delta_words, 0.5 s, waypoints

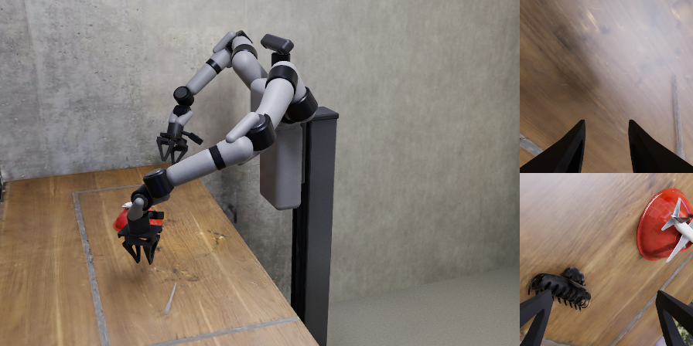R -327 688 2020, -16 87 -47, -29 -49 -82, 85. L -312 762 1412, 5 100 4, 96 -4 -28, 34. Base. Camera 836, 0 34 94, 100 0 0

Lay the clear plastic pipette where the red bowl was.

R right 0 tipaway 0 open 1 L right 71 down 4 near 130 tipnear 3 ccw 13 tipleft 2 open 2 B500500500
